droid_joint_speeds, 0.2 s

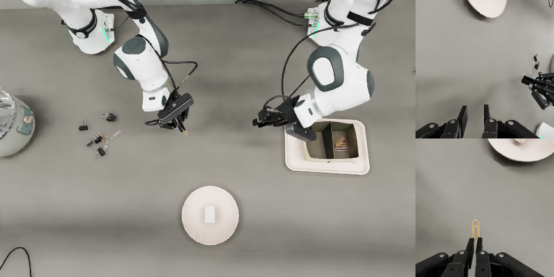R joints 47 21 -6 -133 -3 178 6, 461 -98 107, 32 26 -91, 64 -77 1, 9. L joints -19 12 -6 -131 -72 140 34, 471 174 167, 0 -70 -71, 1 -71 70, 27. Camera 835 42 1035, -34 -4 -94, -1 100 -4

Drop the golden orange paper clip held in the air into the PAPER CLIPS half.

[-1.06, 0.17, 1.08, 0.16, 0.00, 0.01, -0.87, 1.00, -0.04, 0.11, -0.09, 0.11, -0.25, -0.01, 0.12, 0.71]
